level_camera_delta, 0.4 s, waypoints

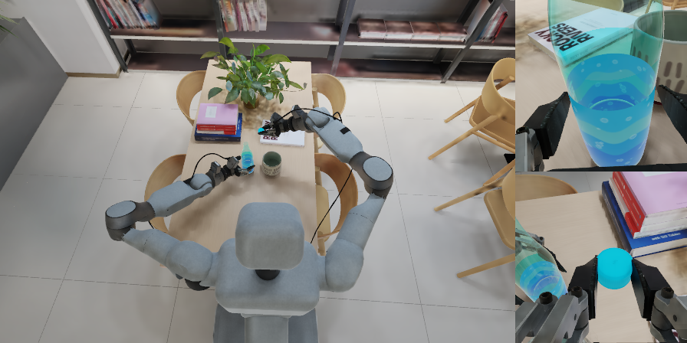R -1 1065 863, -78 57 25, 30 -1 96, 29. L -62 1200 778, 68 38 63, 68 0 -73, 73. Camera 1271, -1 86 51, 100 2 0

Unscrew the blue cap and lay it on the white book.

R570570580499539500471 L485490485501500500513
